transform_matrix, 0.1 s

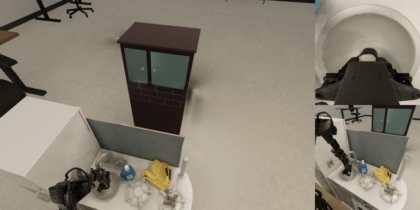R 277 190 7, 1 0 -100, -100 -3 -1, 23. Camera 126 -159 902, 63 25 -73, 36 -93 0
matrix: 0.033 -0.999 0.007 0.277 -0.999 -0.033 0.005 0.190 -0.005 -0.007 -1.000 0.007; gripper: 0.023

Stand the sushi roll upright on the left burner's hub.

matrix: 0.029 -1.000 -0.005 0.275 -1.000 -0.029 -0.006 0.188 0.006 0.006 -1.000 0.014; gripper: 0.000
